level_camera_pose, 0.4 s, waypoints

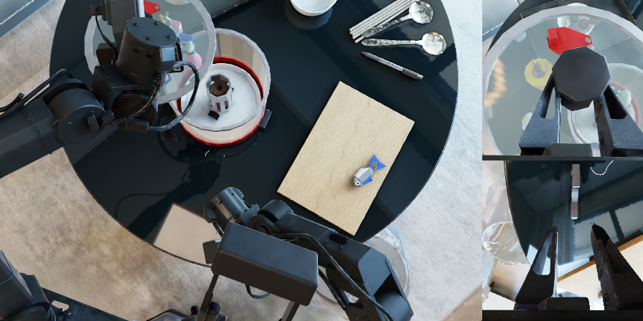R 45 901 -13, 14 99 3, -23 1 97, 28. L -144 623 300, -8 58 81, 100 1 9, 26. Camera 960, 0 99 16, 100 0 0
R511725247514599503477501597028 L464656325492558581600501509026

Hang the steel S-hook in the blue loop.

R514737248513599504476499597028 L464656325492558581600501509000
